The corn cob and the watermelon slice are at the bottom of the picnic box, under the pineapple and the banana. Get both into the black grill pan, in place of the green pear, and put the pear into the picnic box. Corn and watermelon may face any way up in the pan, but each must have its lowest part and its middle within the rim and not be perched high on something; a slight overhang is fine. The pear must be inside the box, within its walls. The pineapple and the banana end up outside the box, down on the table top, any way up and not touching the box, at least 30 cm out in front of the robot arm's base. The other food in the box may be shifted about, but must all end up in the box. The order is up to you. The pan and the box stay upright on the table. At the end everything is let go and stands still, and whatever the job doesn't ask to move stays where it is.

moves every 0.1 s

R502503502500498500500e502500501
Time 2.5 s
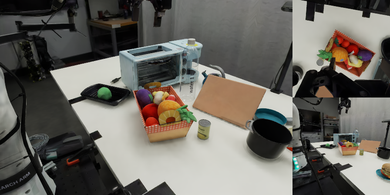C530 R498524392488599499434493575089e407455326

R509513508501493498500e507499505
R517528518501485496500e514499510
R527545528501476494500e523498516
R532561536501467492500e531498523
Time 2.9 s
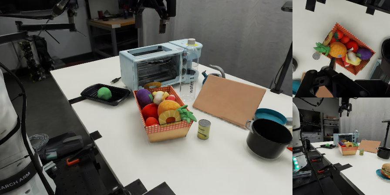C530 R502532398492600500423494564089e411455328

R534572542500461491500e536500529
R532579545500456491500e539502533
R527580546500454491500e539504534
R520578545500453491500e537506534
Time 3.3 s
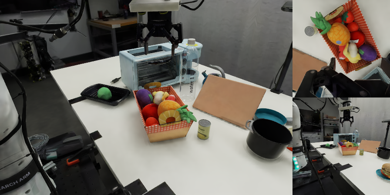C530 R510556411501600499403501526089e421456337

R513572541500455491500e532507532
R508562536501459492500e527508528
R504548528501466493500e520507522
R503531518501476495500e513505514
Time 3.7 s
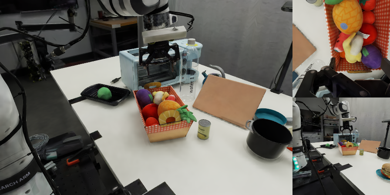C530 R511575422507600502401507488089e430458346

R504515510500485496500e507503507
R505504504500492497500
R505498502501495497500
R505497501501497497500
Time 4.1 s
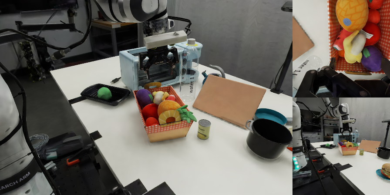C530 R511578424508600502402508480089e431458347

R505497501501497497500
R504498500501498498500
R503498500
R502499499
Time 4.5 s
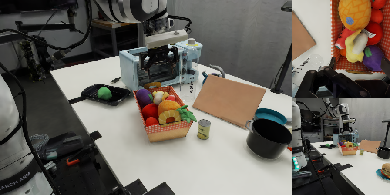C530 R512578424509600503403509478089e431458347

R501499498
R501499498
hold
hold
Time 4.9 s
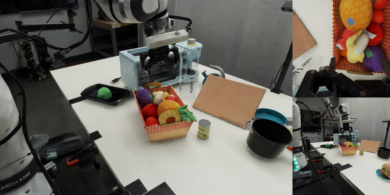C530 R512578424509600503403510478089e431458347

hold
hold
hold
hold
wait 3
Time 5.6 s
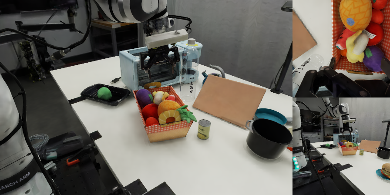C530 R512578424510599503403510478089e431458347

R499510496499499500490
R498520493499499500490
R499530490500498500493
R500537489
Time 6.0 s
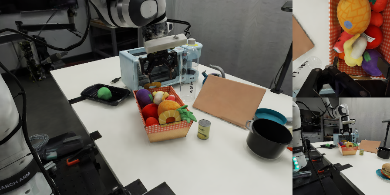C530 R511582421510599503403510477078e432459347

R502540492
R504541496
R505537500
R507533502
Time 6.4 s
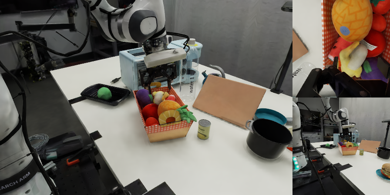C530 R510593419509600503403510476078e435460350

R507527503
R508524503
R508519502
R508517502
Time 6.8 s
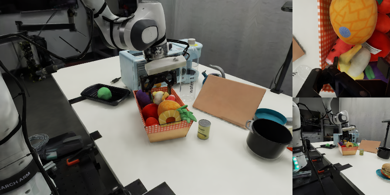C530 R510598420509600504404510475078e439462352

R507513502
R507510502
R507507502
R507506502
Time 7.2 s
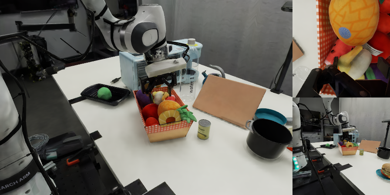C530 R511600419509600504404510475078e440462353

R507505502499501499460
R506505502499501500460
R504504504500501500460
R502502505500501500460
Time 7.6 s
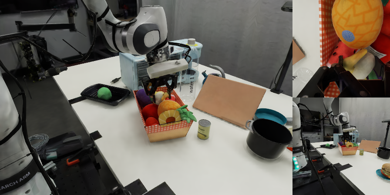C530 R512601419510599503404510475061e441463354

R500502504500500500460
R499501504500500500460
R499501503500500500460
R499501502
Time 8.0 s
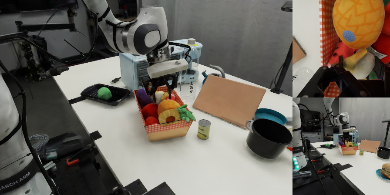C530 R513601420510599503404510476061e441463354

hold
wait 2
R499486499
R499472499
R499448497
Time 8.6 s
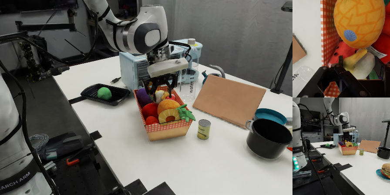C530 R513599421510599503404511476061e440463354

R498427493
R495413484
R492432483
R490433478
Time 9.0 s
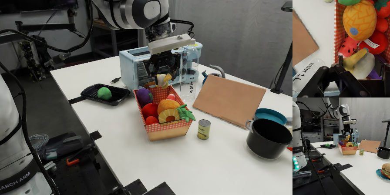C530 R515579420512599502404513477061e432458347

R490457480500499503490
R491473483500499503490
R492486488501498503490
R492493490501498504490
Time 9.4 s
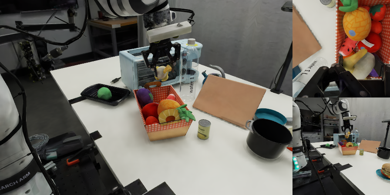C530 R514572418513599502404513477061e427457343

R492495490501498504490
R493495490500498504490
R494495491
R495495494
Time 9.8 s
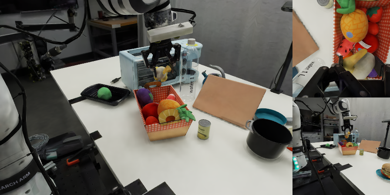C530 R513571416510600502403510476061e427457342

R496496497
R496499499
R497500500
R499502500
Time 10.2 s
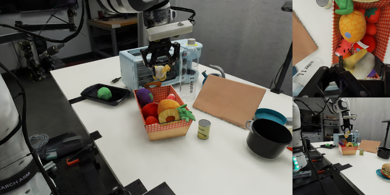C530 R512570415509600503404509475061e425456341

R500501501
hold
hold
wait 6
R501501488502500499490
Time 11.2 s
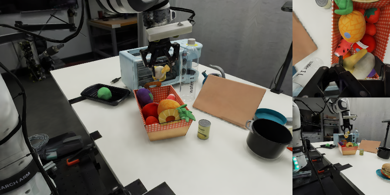C530 R512570415509600503404509475061e425456340

R501501475504499500490
R501501461506498500490
R500500452507498499490
R498499448507498498490
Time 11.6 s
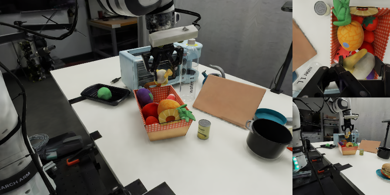C530 R513571405508600506404509475061e422456337

R496498461506498498490
R494498462506497498490
R494499461507497498490
R496500455508497499490
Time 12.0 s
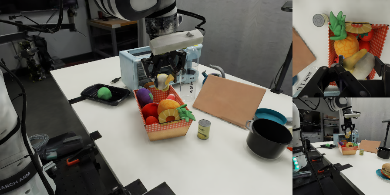C530 R513571393507599512404510474061e416455330

R497500464506498499490
R497499463506498498490
R496499462507497498490
R496500457507497498490
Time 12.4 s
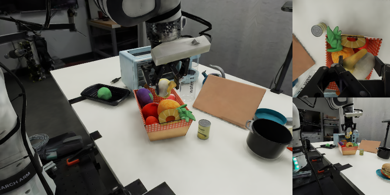C530 R513571381507598517404511473061e412455325

R496500465506497498490
R496502465506497498490
R496505464507497499490
R497507460507497499490
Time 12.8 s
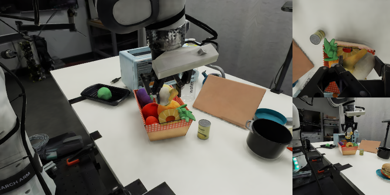C530 R513571369507597522405513472061e408456320

R498512458508497499490
R497517460509497499490
R497524467507498498490
R497530473505498498490
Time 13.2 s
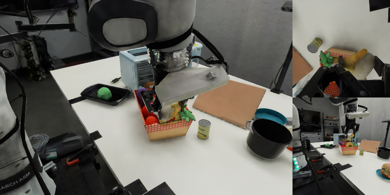C530 R512576357506596529405515471061e407457316

R498538483503498498490
R499545490
R501551496
R502555499
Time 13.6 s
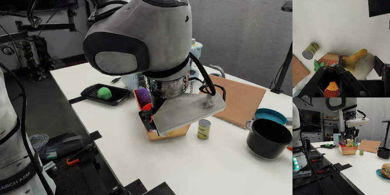C530 R511587354507594533406517471061e413456317

R503556498
R503543497497499500490
R504539494496499500490
R505534495496499499490
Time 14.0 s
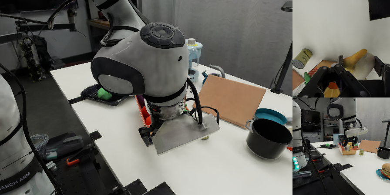C530 R510599355506594533406516472061e425456323

R507531495497499499490
R508529494496499499490
R509524494496499499490
R509520493496498499490
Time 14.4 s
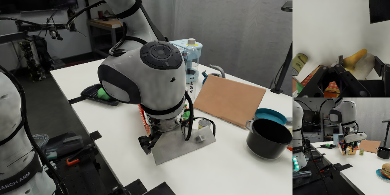C530 R510607355506594533405516472061e432457331

R509517494496498499490
R509515494497499499490
R508513495497499499490
R507513496
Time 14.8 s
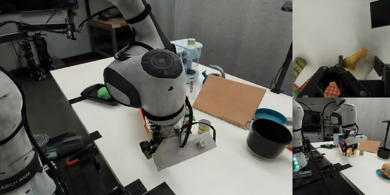C530 R510610354507595532405516472061e436458336

R506512497
R506511498
R505508499498498500528
R505505500499498500528
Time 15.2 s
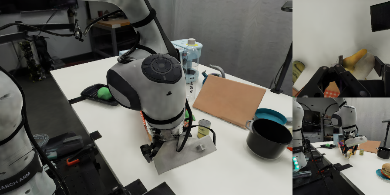C530 R511613353507595531406516471065e438459340

R505503500499498500528
R504502501499499500520
R504502501500499500510
R503503500
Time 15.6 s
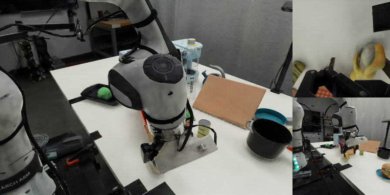C530 R511613354507595531406516471089e439459340

R502502499
R501502498
hold
hold
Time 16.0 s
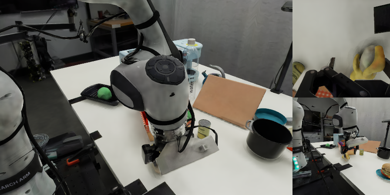C530 R512614353507595530406516470089e440460342

hold
hold
hold
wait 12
R500487501
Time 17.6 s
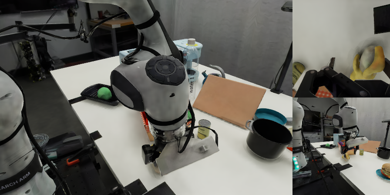C530 R512613353507595530406516470089e439460341

R500475501
R499455500
R496439501
R494429505e426491423
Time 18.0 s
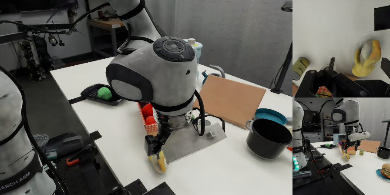C530 R514604353504596528406514467089e431457331

R493424507503503498500e421496432
R494428514502503498500
R494438519501502498500
R494457525496499498500
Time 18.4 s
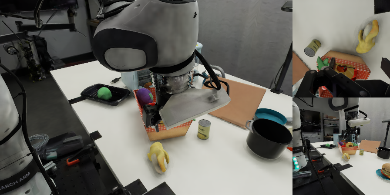C530 R513582358506594533407517468089e414456316

R496471527491497498500
R499484533487495498500
R502492537485494498500
R504498528487496498500
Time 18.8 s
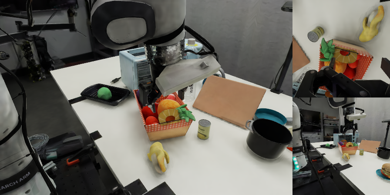C530 R512575369508596526410518461089e409457316

R507503530488496499500
R509507533488496499500
R510509538487496498500
R510512544486495498500
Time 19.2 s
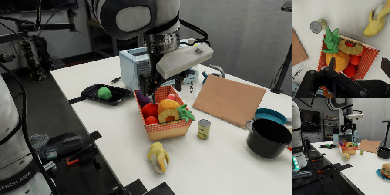C530 R512575380508598519413516454089e413456322

R511514546486495498500
R511515544487496498500
R511513532490498498500
R511515526493500499500
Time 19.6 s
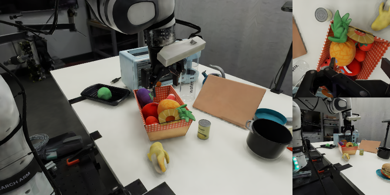C530 R513577392509599511416513448089e419455329

R510516522495501499500
R510516520496501499500
R509515520496501499500
R509514519497502498500
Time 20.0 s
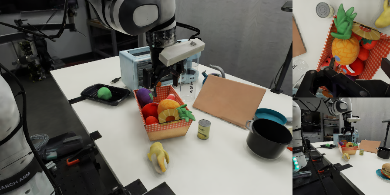C530 R513580396508599509416511447089e423456334

R508513518497502498500
R508512517498502498500
R508511516498502498500
R508511516498502498500
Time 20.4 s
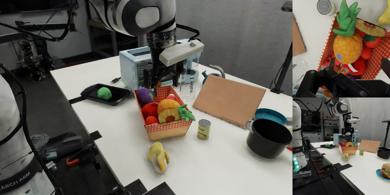C530 R514582399507599508416511447089e425456336

R508511515499502498500
R507510513499502498500
R506509511499502498500
R506508510499502498500
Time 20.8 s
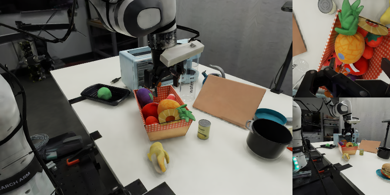C530 R514582400508599508416510447089e427456338

R505507509499502498500
R505507509
R505506509
R505506507
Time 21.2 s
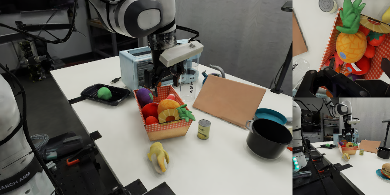C530 R515583402508599508415511448089e427456339

R504505504
R503503501
R502500499
R501498498
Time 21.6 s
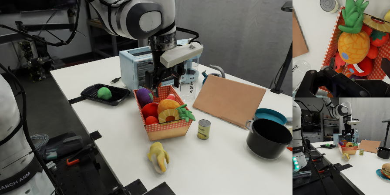C530 R516585403509599507415511448089e429457340

R500498498
R500498498
R499499497
R499499497
R499499498
R499499498
R499499498
R498499499
R498499499
R498499499
R497513504500498500500
R495527510499496501500
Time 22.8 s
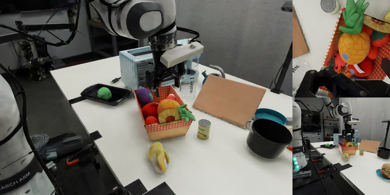C530 R516585403509599506415511448089e429457341

R496540512499496501500
R498551514499496501500
R501549512500497501500
R503543509
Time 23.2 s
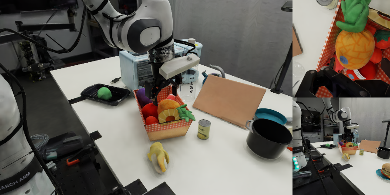C530 R515596405509599505417511446089e435459347

R503534508
R504527508
R504521508
R504519509
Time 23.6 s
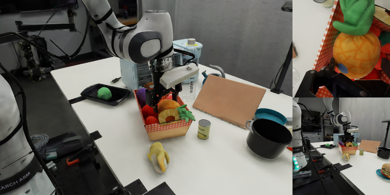C530 R515603405509599505417510446089e439461351

R504515508
R503513508
R503510508
R503508508
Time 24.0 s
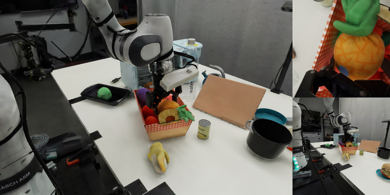C530 R515605405509599505417510445089e440462352

R503507507
R503506507
R503506506
R502504505
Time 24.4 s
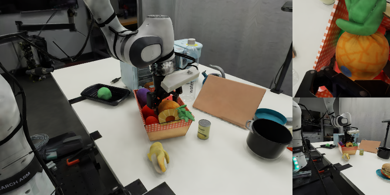C530 R515606406508599506417510445089e441463353

R501503503500499501460
R501501501500499500460
R500499500500500500460
R500500498499500500460
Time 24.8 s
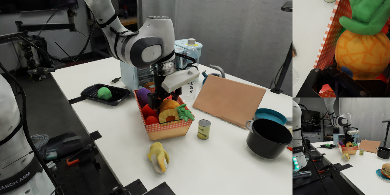C530 R516607407508599507417510445080e442463354

R500500498499500500460
R500500498499500500460
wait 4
R498488499
R496477500
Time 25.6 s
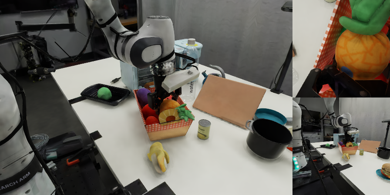C530 R516606407508599506418510444080e441463354

R495459500500497500490
R495442500500493500490
R497434495500492500490
R499431490501491500490
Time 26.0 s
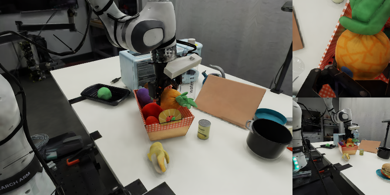C530 R516594408508599506421510439080e436460348

R506434480501492500490
R512438471500492500490
R509457475500495501490
R504474483500497501490
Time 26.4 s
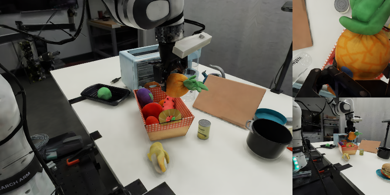C530 R521578403508599507425511435080e429457340

R498488491
R495495496
R495497497
R496496498
